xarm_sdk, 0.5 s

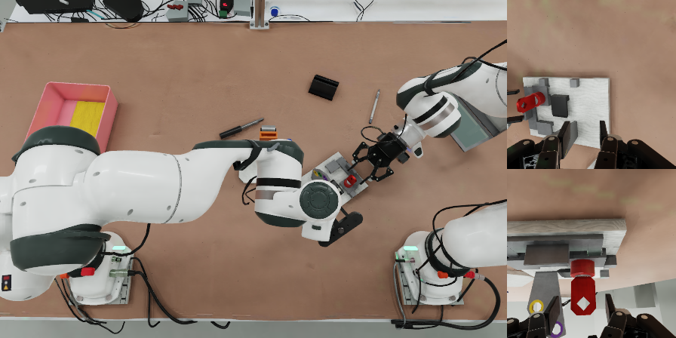R 242 -310 83, -52 69 -50, -80 -60 1, 55. L 126 -167 162, 22 -23 -95, -52 79 -31, 36. Camera -96 30 1036, 36 0 -93, 0 -100 0
right.set_servo_cartesian([242.4, -310.3, 83.4, 178.7, 59.8, -54.2])
right.set_gripper_position(530)
left.set_servo_cartesian([126.0, -167.3, 161.9, -161.9, 3.2, -145.7])
left.set_gripper_position(347)

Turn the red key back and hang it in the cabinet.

right.set_servo_cartesian([237.4, -302.5, 68.5, 179.5, 61.0, -52.9])
right.set_gripper_position(527)
left.set_servo_cartesian([129.3, -162.2, 165.0, -160.3, 3.3, -144.6])
left.set_gripper_position(342)
